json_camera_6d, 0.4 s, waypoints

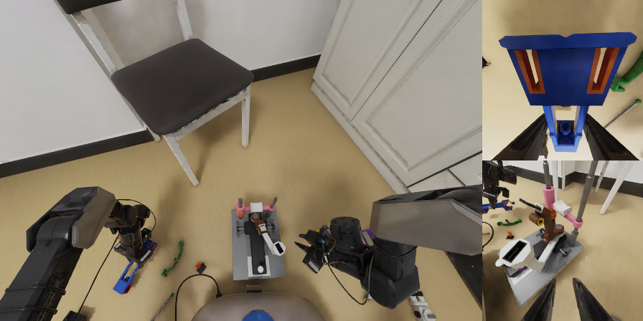R 186 251 569, -42 10 90, 63 -69 37, 22. L -381 372 657, -19 84 51, 92 33 -20, 39. Camera 823, 0 -51 -86
{"right": {"position": [0.186, 0.251, 0.569], "rotation": [-0.657, -0.719, -0.226, 0.627, -0.688, 0.366], "gripper": 0.022}, "left": {"position": [-0.381, 0.372, 0.657], "rotation": [0.332, -0.430, 0.840, 0.923, 0.331, -0.196], "gripper": 0.039}}

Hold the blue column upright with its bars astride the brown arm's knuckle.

{"right": {"position": [0.185, 0.251, 0.569], "rotation": [-0.657, -0.719, -0.226, 0.627, -0.688, 0.366], "gripper": 0.022}, "left": {"position": [-0.382, 0.368, 0.656], "rotation": [0.332, -0.432, 0.839, 0.923, 0.332, -0.195], "gripper": 0.022}}
